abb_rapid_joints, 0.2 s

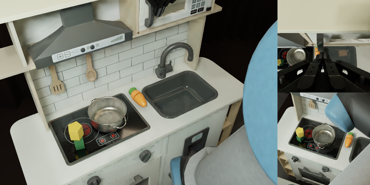R joints -204 -112 117 -116 -81 -23, 443 -8 346, 39 0 -92, 1 -100 0, 1. Camera -111 376 671, 64 -37 -68, -50 -86 0
MoveAbsJ [-204.1,-112.4,117.5,-116.0,-80.7,-22.8], vmax, fine, tool0;
g_MoveTo 1.1;

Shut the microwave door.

MoveAbsJ [-204.3,-112.9,117.8,-115.7,-80.5,-23.1], vmax, fine, tool0;
g_MoveTo 0.3;
